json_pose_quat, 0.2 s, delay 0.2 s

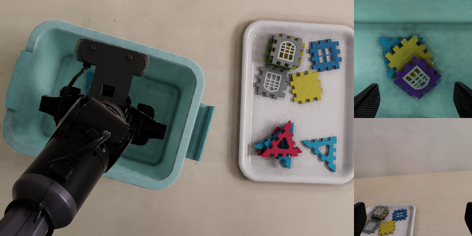R 188 -281 225, 99 11 -12, 9 -99 -12, 100. L 306 162 59, 17 3 -98, -20 -98 -7, 75. Camera 264 103 729, 5 -6 -100, 3 -100 7
{"right": {"position": [0.188, -0.281, 0.225], "rotation": [0.075, -0.748, 0.004, -0.660], "gripper": 0.100}, "left": {"position": [0.306, 0.162, 0.059], "rotation": [0.024, -0.991, 0.101, -0.084], "gripper": 0.075}}

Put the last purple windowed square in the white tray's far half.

{"right": {"position": [0.188, -0.282, 0.225], "rotation": [0.074, -0.747, 0.004, -0.660]}, "left": {"position": [0.307, 0.163, 0.045], "rotation": [0.028, -0.990, 0.106, -0.088], "gripper": 0.076}}
